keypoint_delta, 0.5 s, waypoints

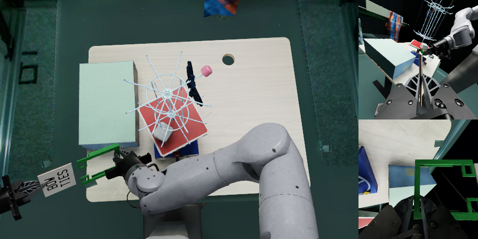R -192 994 130, -53 68 50, -84 -35 -41, 12. L -392 941 30, 84 35 42, 54 -39 -75, 4. Camera 1163, 0 97 23, 100 0 0

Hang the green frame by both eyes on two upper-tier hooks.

R499500500490496494510504504 L524505513499503501504500495
